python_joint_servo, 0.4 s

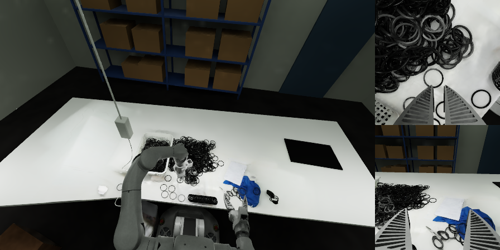R joints -143 4 8 -165 4 -24 6, 355 -262 228, 93 -1 -37, -1 -100 1, 119. L joints -35 14 134 -78 -108 56 -7, 507 112 63, 0 1 -100, -81 -59 -1, 21. Camera -51 35 1280, 68 5 -73, 10 -99 3
right.servo_j([-2.501, 0.072, 0.144, -2.886, 0.077, -0.415, 0.098])
right.gripper.move(0.119)
left.servo_j([-0.607, 0.250, 2.335, -1.360, -1.880, 0.980, -0.120])
left.gripper.move(0.021)

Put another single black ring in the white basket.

left.servo_j([-0.537, 0.218, 2.335, -1.312, -1.878, 0.944, -0.100])
left.gripper.move(0.022)
